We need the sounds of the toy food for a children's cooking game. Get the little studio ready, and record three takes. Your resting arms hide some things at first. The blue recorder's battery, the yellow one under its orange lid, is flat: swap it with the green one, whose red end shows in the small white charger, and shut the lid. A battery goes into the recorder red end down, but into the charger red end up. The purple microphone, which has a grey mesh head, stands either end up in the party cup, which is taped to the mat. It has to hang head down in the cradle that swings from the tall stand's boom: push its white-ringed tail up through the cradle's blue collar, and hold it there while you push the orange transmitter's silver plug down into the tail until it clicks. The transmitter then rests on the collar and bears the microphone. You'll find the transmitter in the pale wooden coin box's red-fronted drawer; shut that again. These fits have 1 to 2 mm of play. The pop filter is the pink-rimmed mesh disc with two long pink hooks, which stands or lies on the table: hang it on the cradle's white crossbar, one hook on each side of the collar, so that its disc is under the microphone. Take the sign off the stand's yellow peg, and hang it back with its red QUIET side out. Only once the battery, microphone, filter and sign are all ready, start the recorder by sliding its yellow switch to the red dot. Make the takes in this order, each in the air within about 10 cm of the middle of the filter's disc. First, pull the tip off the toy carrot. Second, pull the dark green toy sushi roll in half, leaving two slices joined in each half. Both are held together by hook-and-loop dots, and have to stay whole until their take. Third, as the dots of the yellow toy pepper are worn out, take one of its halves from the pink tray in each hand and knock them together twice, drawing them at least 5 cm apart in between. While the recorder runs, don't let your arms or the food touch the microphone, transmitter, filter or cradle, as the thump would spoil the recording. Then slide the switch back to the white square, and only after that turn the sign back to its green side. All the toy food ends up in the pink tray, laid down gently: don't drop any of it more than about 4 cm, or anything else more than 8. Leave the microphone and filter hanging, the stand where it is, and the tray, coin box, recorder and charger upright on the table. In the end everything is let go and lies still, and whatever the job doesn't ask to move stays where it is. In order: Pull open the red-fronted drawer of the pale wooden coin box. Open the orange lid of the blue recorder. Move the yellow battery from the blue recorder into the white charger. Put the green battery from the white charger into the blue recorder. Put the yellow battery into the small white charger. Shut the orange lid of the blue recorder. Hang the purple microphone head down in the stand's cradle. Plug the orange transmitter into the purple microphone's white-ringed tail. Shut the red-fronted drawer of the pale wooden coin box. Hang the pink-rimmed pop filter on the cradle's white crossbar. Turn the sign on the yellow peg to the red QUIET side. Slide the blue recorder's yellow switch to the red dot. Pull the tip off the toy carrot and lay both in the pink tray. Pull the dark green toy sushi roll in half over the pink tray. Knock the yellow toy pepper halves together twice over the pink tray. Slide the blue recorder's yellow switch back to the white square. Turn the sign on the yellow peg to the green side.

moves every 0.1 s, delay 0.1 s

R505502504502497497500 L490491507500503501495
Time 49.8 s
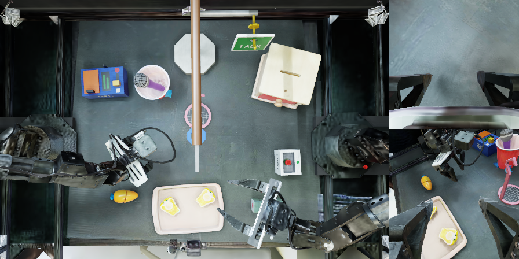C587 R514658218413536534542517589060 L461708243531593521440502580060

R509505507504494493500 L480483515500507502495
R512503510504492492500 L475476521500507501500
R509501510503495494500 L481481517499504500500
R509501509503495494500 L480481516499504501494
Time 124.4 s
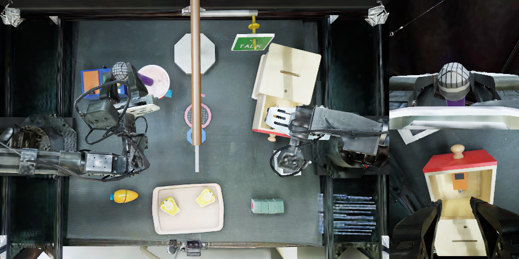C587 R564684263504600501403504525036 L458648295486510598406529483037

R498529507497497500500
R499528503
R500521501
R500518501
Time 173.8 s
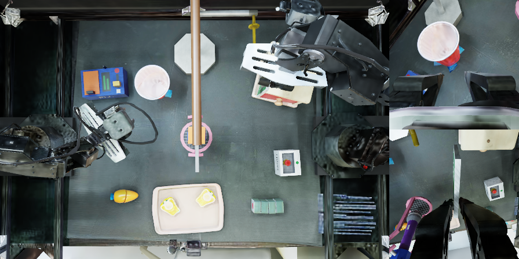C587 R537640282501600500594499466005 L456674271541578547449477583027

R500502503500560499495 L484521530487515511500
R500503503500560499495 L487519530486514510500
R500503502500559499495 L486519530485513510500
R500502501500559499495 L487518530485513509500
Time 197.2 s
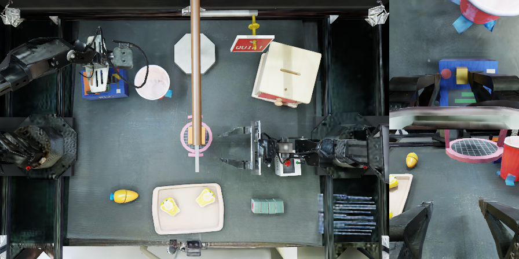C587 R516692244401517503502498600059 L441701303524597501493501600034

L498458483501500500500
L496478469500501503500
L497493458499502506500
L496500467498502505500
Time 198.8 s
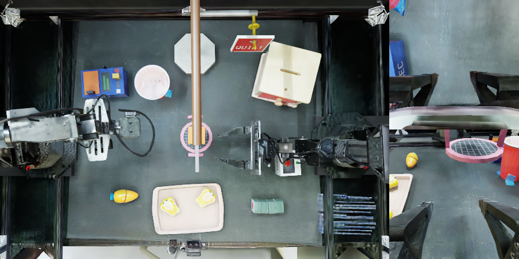C587 R516692244401517503502498600059 L439689256502600499493501600044

L501502459500502507515
L500504459500502507514
L499504460500501507508
L499507459499501506500
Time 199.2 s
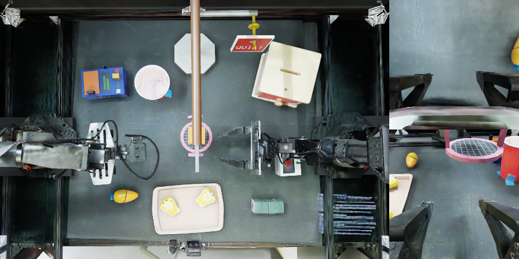C587 R516692244401517503502498600059 L439690242494600500494500600059

L499510459499501506500
L499512460500502507500
L499515461500502506500
L499516461500501506500
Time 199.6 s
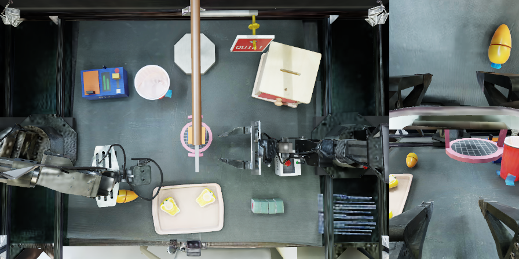C587 R516692244401517503502498600059 L439693228486599499494500600059

L499516464499501506500
L500512475499501504500
L500510480500501503500
L500509482500500503500
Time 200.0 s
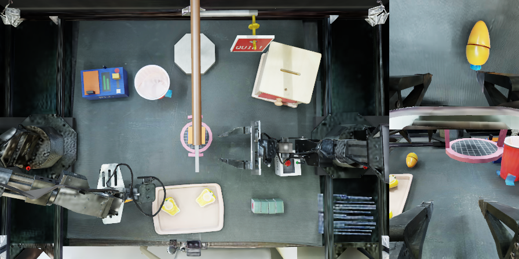C587 R516692244401517503502498600059 L439698217480598499496500600059

L499508482
L499507484500500502500
L499506487
L499505489500501502500
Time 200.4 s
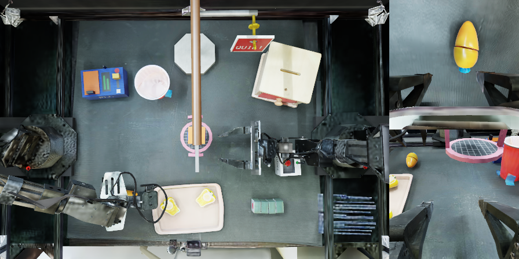C587 R516692244401517503502498600059 L439701212477597499495500600059

L500503491
L500503492
L499503493
L498502494500500501500
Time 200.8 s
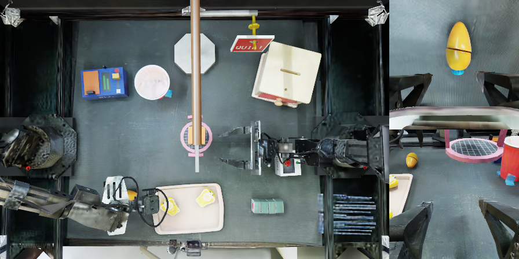C587 R516692244401517503502498600059 L439702209476597499496500600059

L499502494
L499502495
L499501496
L499501498
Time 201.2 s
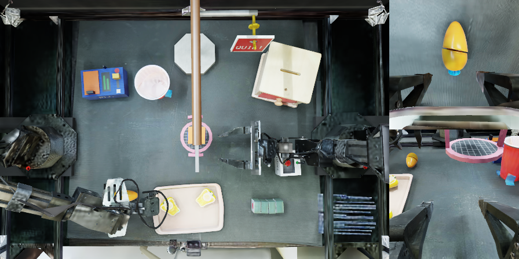C587 R516692244401517503502498600059 L439703207475597499496500600059

hold
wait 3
L497511500500500501500
L495523502501500502500
L495527503
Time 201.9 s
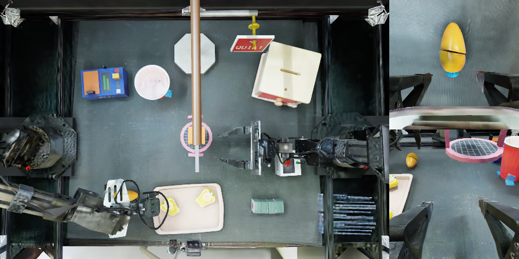C587 R516692244401517503502498600059 L439705207475597499496500600059

L495524503
L498519501500501500500
L500516500
L498511501
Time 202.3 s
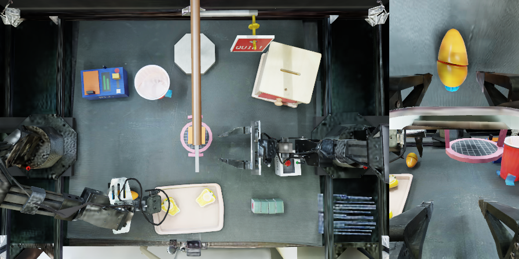C587 R516692244401517503502498600059 L439712207475597499495500600059

L497505502
L496503502
L496502502
L496502502
L496502502
L497501502500501500460
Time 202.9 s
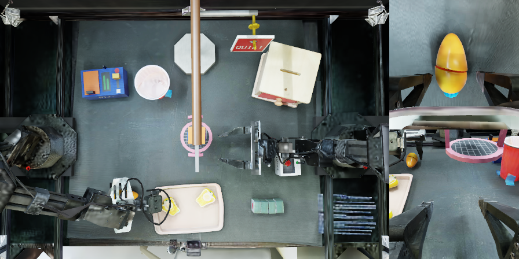C587 R516692244401517503502498600059 L440714207475597499495500600059

L498501501500500500460
L498500501500500500460
L499500500500500500466
L500500500500500500467
